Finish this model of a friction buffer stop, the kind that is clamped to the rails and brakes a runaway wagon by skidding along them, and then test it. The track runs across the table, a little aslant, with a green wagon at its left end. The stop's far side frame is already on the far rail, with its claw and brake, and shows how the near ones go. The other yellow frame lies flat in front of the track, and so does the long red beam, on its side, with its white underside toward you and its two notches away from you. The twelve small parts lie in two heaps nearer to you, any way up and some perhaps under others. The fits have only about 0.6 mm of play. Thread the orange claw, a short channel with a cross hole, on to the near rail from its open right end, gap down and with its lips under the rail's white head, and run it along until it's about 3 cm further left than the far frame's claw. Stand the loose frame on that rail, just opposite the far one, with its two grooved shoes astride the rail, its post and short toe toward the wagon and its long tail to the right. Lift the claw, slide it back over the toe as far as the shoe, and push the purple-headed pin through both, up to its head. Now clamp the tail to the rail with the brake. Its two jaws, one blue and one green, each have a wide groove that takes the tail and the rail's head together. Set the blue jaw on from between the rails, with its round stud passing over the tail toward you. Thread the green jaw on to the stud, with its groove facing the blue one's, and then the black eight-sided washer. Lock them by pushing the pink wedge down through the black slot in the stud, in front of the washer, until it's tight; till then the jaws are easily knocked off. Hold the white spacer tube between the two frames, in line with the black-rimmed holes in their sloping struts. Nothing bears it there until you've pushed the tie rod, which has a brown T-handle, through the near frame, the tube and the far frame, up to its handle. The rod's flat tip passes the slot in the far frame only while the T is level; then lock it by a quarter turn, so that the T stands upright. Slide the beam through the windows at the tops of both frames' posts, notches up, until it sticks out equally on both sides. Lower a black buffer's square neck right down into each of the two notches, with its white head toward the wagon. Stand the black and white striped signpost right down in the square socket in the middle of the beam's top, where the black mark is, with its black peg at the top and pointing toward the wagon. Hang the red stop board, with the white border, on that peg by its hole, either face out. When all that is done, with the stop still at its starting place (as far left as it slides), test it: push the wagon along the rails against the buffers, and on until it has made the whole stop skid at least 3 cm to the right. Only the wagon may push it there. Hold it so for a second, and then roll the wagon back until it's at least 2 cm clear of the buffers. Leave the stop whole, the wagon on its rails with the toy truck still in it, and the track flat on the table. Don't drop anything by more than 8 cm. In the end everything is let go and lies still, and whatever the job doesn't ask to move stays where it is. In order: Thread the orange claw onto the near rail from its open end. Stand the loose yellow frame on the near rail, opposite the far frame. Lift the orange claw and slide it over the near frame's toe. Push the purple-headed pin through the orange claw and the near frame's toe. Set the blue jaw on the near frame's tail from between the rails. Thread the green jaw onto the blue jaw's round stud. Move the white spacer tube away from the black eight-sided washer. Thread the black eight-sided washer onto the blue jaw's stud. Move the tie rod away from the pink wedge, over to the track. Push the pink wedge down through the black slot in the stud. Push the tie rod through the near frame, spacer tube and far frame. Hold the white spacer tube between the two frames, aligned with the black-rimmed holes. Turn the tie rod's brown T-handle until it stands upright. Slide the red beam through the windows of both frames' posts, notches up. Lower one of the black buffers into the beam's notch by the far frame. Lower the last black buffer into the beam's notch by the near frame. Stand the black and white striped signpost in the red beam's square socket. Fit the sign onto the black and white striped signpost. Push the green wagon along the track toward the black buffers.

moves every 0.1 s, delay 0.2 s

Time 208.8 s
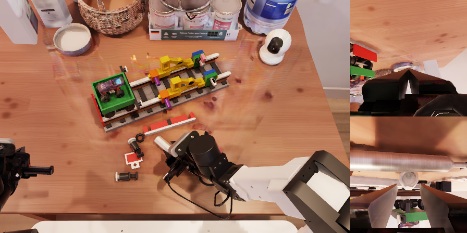C564 R500691322440559554433500426031 L416660308490565575402482502000

R527482489499508499500 L511504503493515511500
R525487492499509499500 L508504502494511508500
R528490494499511499500 L507504501495510507500
R533490494498513499500 L507504501495510508500
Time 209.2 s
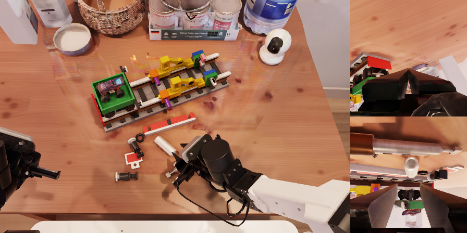C564 R507684318443558557430501429031 L421661310495570571408470523000

R537488494499515500500 L509504502495511508500
R525495496498510499500 L505503501497507506500
R526496496498510499500 L505503501497508505500
R532492495499512500500 L507504502496510506500
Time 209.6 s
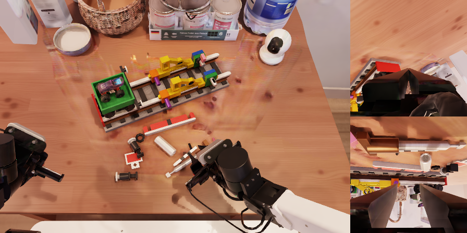C564 R518679315451558565420501440031 L424662310498573568414463536000

R538490495500514500500 L510505502495512507500
R526496496499510499500 L507503501497508505500
R526497496498510499500 L506503501497508505540
R533493495499511499500 L508503502496510506540
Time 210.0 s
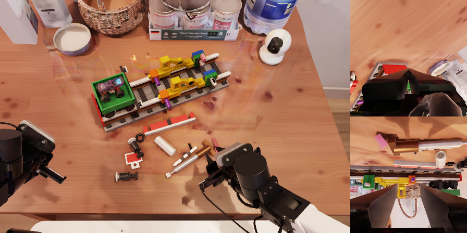C564 R529676313460558571413500450031 L426663311500575566422459547000

R539491495499513499500 L510504502495512507529
R526497496498509499500 L506503501497508505509
R526498495498509499500 L506504500497508505500
R533493495499512500500 L508504501496510506500
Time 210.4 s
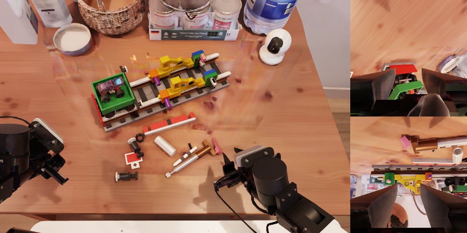C564 R540672312469558576408500462031 L429664312502578563431456557039

R539491494500514500500 L510505502495512507500
R525496495499509499500 L506504501497508505500
R525494496499509499500 L506504501497508505500
R532490496500511500500 L508504502497510506500
